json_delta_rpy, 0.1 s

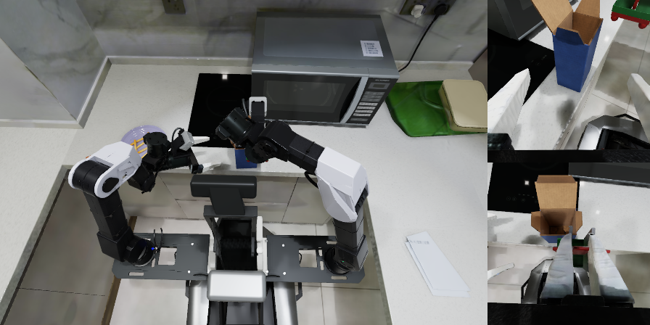R 293 -48 286, 74 -1 -67, 1 -100 2, 20. L 302 107 159, 42 -86 -28, -90 -43 0, 101. Camera -147 -36 888, 49 3 -87, 4 -100 -2

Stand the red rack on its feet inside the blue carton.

{"right": {"position": {"x": 1.7, "y": 4.3, "z": 1.4}, "rotation": {"roll": -0.1, "pitch": -0.2, "yaw": 0.2}, "grip": 0.09}}
